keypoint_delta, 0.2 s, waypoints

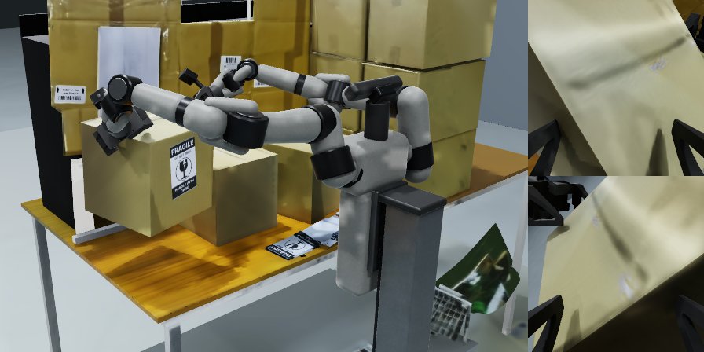R -222 446 1716, -62 33 -72, -50 54 68, 89. L -338 446 1521, 9 51 85, 81 -53 24, 90. Camera 885, 0 34 94, 100 0 0

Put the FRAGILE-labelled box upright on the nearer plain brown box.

R523438501501500501501494492 L531444509497485502500478518
